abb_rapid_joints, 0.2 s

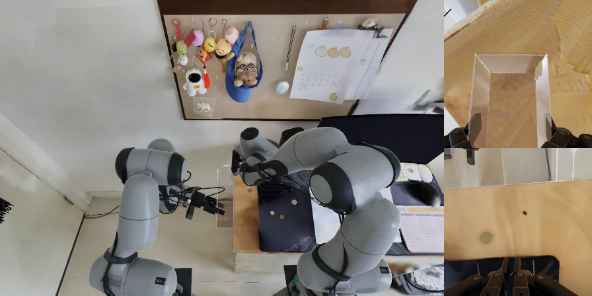R joints -4 17 27 -133 -24 141 -42, 459 -116 49, -2 -13 -99, 99 -10 -1, 10. L joints -11 52 5 -123 -79 101 -54, 351 40 -73, -30 -91 -29, 69 1 -72, 81. Camera -116 24 1159, 56 1 -83, -2 -100 -3
T_ROB_R: MoveAbsJ [-3.5,16.9,26.9,-133.3,-23.6,141.3,-42.0], vmax, fine, tool0;
T_ROB_R: g_MoveTo 9.8;
T_ROB_L: MoveAbsJ [-11.1,51.6,5.4,-122.7,-78.7,101.1,-54.3], vmax, fine, tool0;
T_ROB_L: g_MoveTo 81.4;

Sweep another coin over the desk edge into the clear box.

T_ROB_R: MoveAbsJ [-4.8,17.9,24.3,-131.6,-26.5,139.9,-44.3], vmax, fine, tool0;
T_ROB_R: g_MoveTo 10.0;
T_ROB_L: g_MoveTo 41.8;
